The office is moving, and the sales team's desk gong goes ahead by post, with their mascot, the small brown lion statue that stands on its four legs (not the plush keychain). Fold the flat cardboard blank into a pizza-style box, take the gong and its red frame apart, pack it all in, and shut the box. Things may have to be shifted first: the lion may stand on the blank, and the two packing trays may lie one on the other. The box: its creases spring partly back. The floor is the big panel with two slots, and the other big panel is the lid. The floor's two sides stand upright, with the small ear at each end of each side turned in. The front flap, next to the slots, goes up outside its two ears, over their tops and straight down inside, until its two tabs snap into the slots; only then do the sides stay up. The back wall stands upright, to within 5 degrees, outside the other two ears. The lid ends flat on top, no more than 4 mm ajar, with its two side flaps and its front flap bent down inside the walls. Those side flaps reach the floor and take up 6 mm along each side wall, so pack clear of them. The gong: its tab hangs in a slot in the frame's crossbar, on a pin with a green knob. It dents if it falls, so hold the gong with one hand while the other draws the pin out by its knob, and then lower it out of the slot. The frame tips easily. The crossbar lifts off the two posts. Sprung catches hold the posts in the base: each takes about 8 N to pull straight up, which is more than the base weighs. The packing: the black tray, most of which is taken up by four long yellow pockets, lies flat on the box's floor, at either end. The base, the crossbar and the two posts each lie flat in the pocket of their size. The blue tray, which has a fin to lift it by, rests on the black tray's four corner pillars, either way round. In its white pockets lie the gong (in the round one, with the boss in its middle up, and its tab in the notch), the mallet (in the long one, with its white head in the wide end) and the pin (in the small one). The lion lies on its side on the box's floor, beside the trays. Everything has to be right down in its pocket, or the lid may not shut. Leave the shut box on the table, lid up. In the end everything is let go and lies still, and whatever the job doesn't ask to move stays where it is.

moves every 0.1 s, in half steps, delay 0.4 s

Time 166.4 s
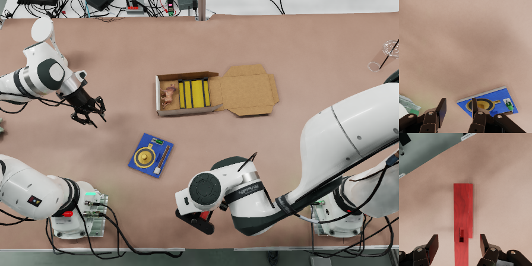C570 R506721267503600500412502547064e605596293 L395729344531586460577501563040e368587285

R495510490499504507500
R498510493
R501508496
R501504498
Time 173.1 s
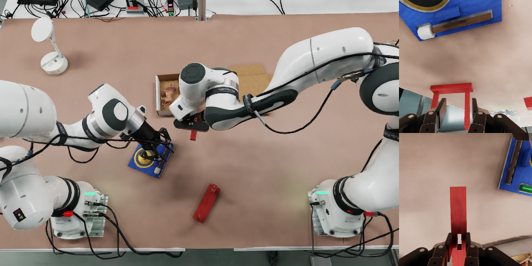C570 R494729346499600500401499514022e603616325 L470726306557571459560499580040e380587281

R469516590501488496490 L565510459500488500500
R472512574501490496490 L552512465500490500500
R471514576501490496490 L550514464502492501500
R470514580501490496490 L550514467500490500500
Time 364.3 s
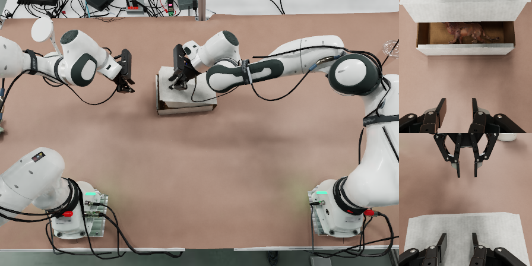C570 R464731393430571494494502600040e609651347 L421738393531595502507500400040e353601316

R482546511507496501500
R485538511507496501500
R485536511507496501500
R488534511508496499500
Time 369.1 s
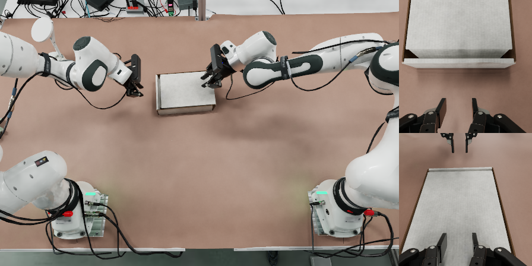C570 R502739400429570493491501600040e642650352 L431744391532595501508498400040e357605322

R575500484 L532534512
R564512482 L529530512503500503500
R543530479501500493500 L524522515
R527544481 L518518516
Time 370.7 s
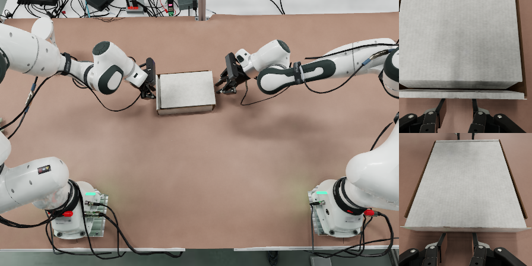C570 R518750397431572492489501599040e652652351 L444751392532595501509498400040e365610330

R482500508500508503500 L502500501
R478498507500508503500
R478496507500508503500
R475496507497510503500
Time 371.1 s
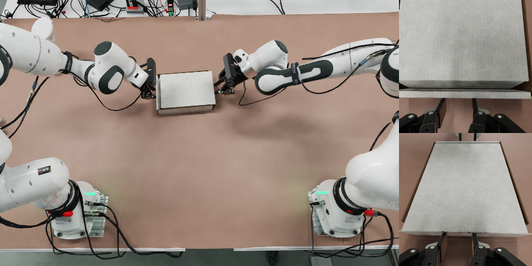C570 R516750397431572492489500599040e650652351 L444752393531595502508499400040e366611331

R473494506497510503500
R470492503497510503500
R468490504497510503500
R465490501497510503500 L501496498
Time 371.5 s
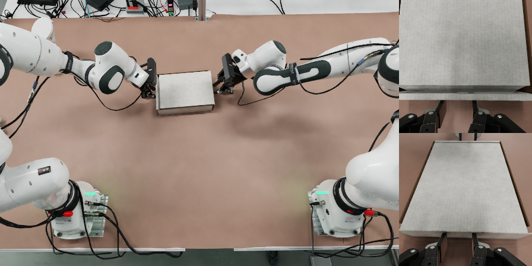C570 R515751397431572493488499599040e649652351 L444752393531595502508499400040e366612331

R467490501499508504500 L503496497
R472490502499508504500 L503496497
R475490502499508504500 L503496497
R477490502498510506500 L503496497
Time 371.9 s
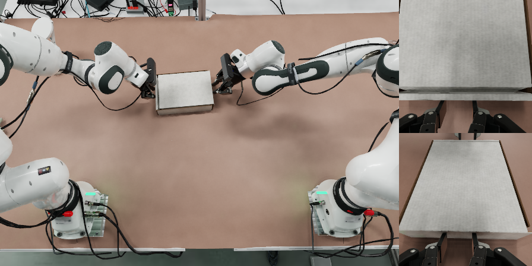C570 R513751398432573493489499599040e648652352 L443753393531595502508499400040e366612331

R477490502496510505500 L503496497
R477490502496510505500 L503496497
R480490501499508504500 L503496497
R482490503499506504500 L503496497
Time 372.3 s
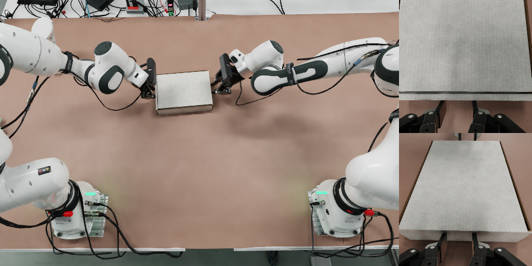C570 R512751398432573493488499599040e647652352 L443753393531595502508499400040e366612331

R482490503499506504500 L503496497
R480490501499506504500 L503496497
R482490503499506504500 L503496497
R483490501 L503496497
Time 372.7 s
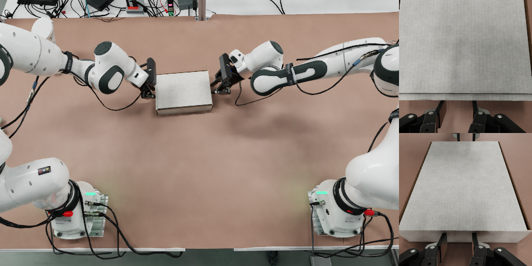C570 R512751398431572493490500599040e646652352 L443753393531595502508499400040e366612331

R484490500 L504498498
R484490500 L504498498
R484490500 L504498498
R484490500 L504498498
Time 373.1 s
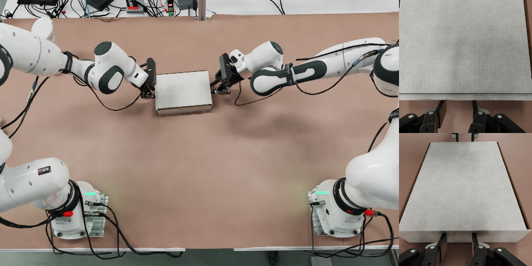C570 R512751398431572493490500600040e646652352 L443753393531595502508499400040e366611331

R484490500 L504498498
R494492500 L504498498
R504494501 L504498498
R513496503 L504498498
R523496504 L504498498
R523496504 L491496498
R521496503 L476492497
R520496499 L467480498
R518496497 L463470500
R533490499 L467450501
R547482498 L475434502
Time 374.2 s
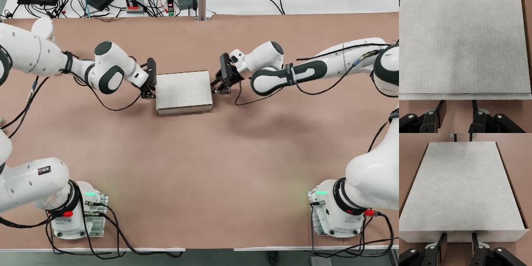C570 R512751399431572494491500600040e646652352 L444752393531595502508499400040e365611331

R564476497 L490442502
R575468494 L503458503499500507500
R580466490 L517484505498500506500
R583466487 L533502508496498505500
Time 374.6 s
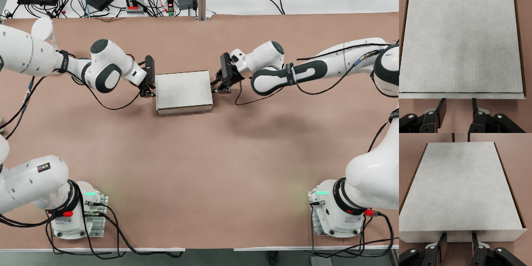C570 R513751399430572495492500600040e647652352 L444746393533594503508500400040e363609328

R584468483 L535512512495496503500
R582470482498496493500 L528518519495494503500
R567478479499496492500 L509526524495494503500
R549486477498496490500 L490532526495494503500
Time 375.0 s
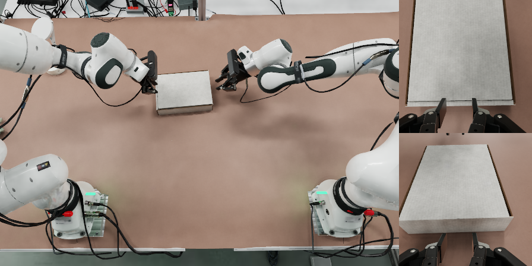C570 R519747402428569496494499600040e654652350 L449739392533594503506502400040e364605324

R538494475498496490500 L478540526495494503500
R530496475498494490500 L473544524495496503500
R528498480498496490500 L475546523496496502500
R529496483499496492500 L479546524
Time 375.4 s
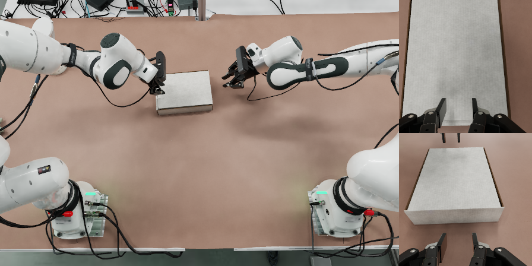C570 R526744403427568497495499600040e661651348 L457738391532595503506502400040e369606325

R529496485499496492500 L479548524
R525496490501498493500 L480548525
R518496495 L480542525
R508496499 L480536525
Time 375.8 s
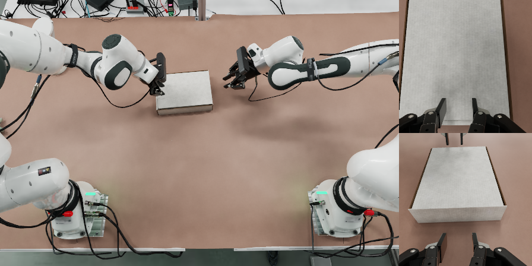C570 R527743401428569495494500600040e662649347 L456741391531595503507501400040e370606326

L482530527
R493502502 L482526527
R492502503 L485514524
R492502503 L492498515
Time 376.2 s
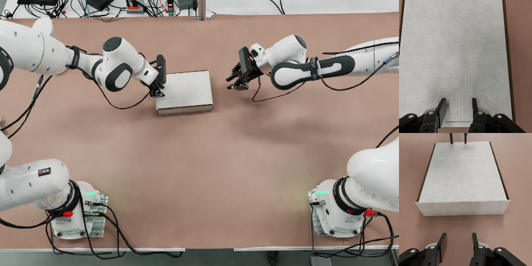C570 R531743399430571495492500600040e663646346 L455744390531595502507500400040e370608328

R492502503 L495486506
R492502503 L494476498
R492502503 L488468495
R492502503 L484462491
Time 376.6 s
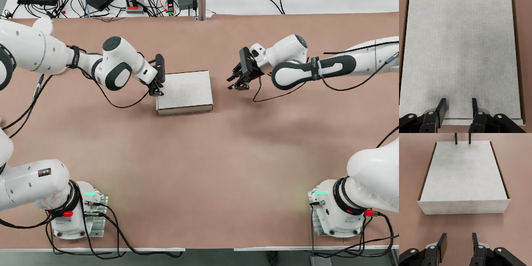C570 R532743399431572495492500600040e663644346 L454746394531595503508500400040e370609329

R492502503 L467462489
R492502503 L452462488
R493502505 L428466482
R495502506 L413470477
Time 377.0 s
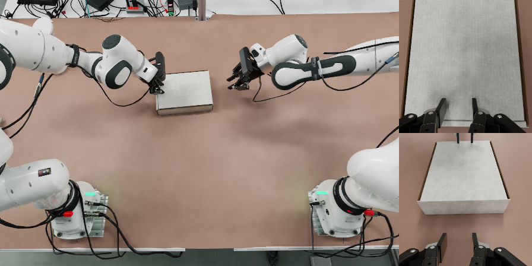C570 R532743399431572495492500600040e663644346 L455744395532595503509501400040e369609329

R495502506 L423476473496502505500
R496500507 L426478470498502506500
R496500507 L435480467498502506500
R498500506 L442480466498504506500
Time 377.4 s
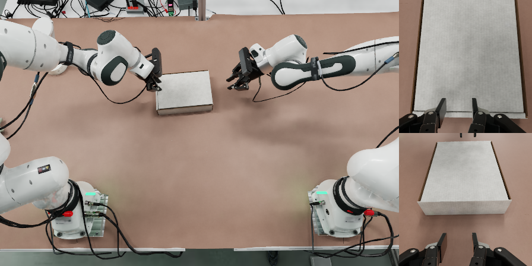C570 R531743399431572494492500600040e663645346 L451740397533594504509500400040e366608328

L447482467498504506500
L455484469498504506500
L458486472498502506500
L463486473
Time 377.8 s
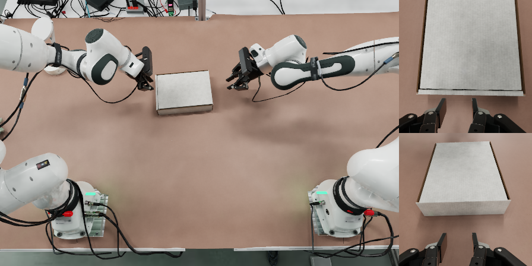C570 R531743399430571494493501600040e663646346 L442739396533594503510500400040e361606325

L463486473
L461486474499504504500
L460486473499504504500
L463488473498502506500
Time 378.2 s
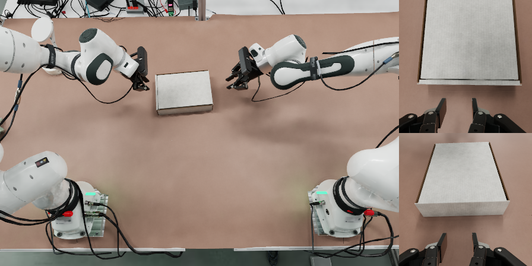C570 R530743400430571494493501600040e663646346 L438738396533594503510500400040e358605322

L467490474498502506500
L474490475499502507500
L480490474499504507500
L483490474499504507500
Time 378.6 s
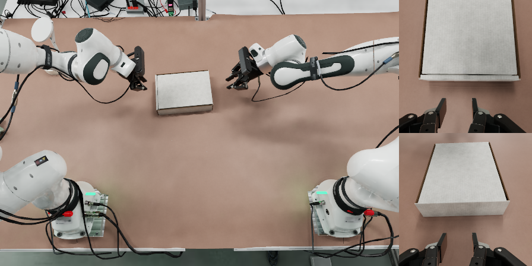C570 R530743400430571495493501600040e663646346 L436737396533594503509500400040e357604321

L481490476499502507500
L480492477498502506500
L480492480500502506500
L481492489
L486492495
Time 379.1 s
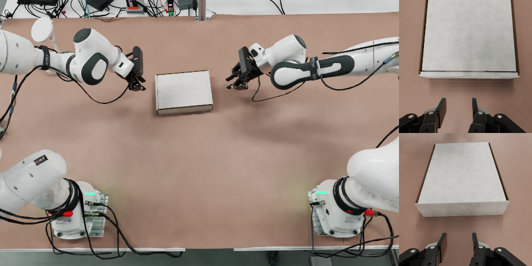C570 R530743400430571495493500600040e663646346 L434737395533594503509500400040e356603320

L494496500
L502498504
L507500504
L507502504
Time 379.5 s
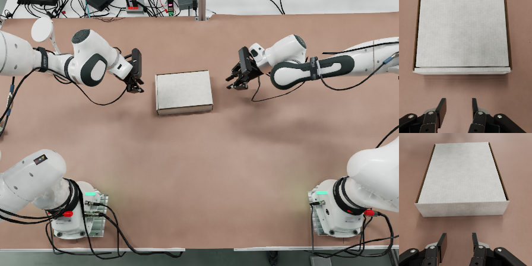C570 R530743400430571495493500600040e663646346 L432736392531595502508499400040e358601317

L507502504
L507502504
L507502504
L507502504
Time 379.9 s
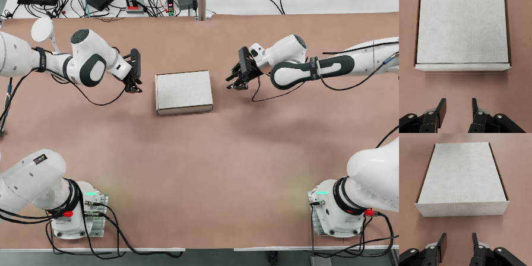C570 R530743400430571495493500600040e663646346 L431736392530595503508500400040e359600316

L507502504
L507502504
L507502504
L507502504
L506500502
L503500503
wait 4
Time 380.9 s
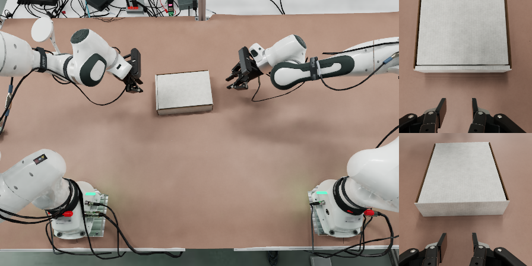C570 R530743400430571495493500600040e663646346 L432736392531595502508500400040e358601317

hold
hold
hold
hold
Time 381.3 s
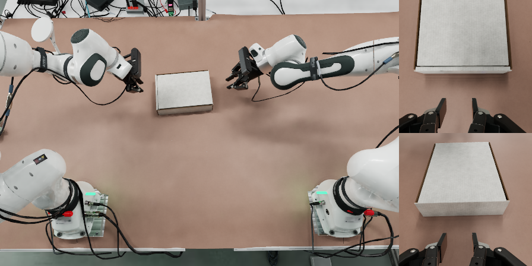C570 R530743400430571495493500600040e663646346 L432736392531595502508500400040e358601317

done
